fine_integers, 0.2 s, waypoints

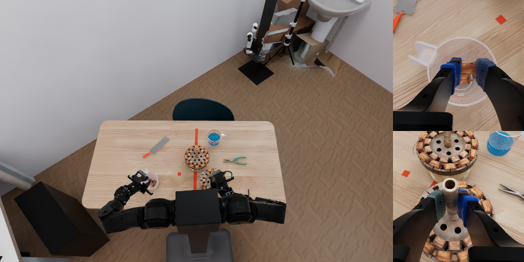R 222 -89 173, 78 29 -56, 36 -93 2, 14. L 247 261 115, 59 -48 -65, -63 -78 1, 17. Camera -161 -8 1370, 48 -1 -88, -6 -100 -2
22219,-8937,17286,-25923,-4957,-13901,1383,24695,26138,11488,24713,-8705,11364,1745

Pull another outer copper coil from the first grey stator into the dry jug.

22296,-9110,17235,-25962,-4850,-13674,0,24961,26241,11449,24608,-8665,11515,0
